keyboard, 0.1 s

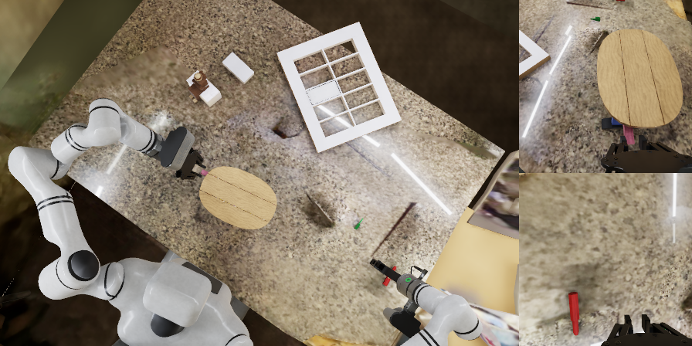R 354 1091 -152, -22 95 22, -77 -31 56, 19. L -164 1009 122, 45 87 -21, -42 0 -91, 23. Camera 1163, 1 99 11, 100 -1 0

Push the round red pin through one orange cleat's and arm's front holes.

R> d10 f3 s6 k2 l2 L> f1
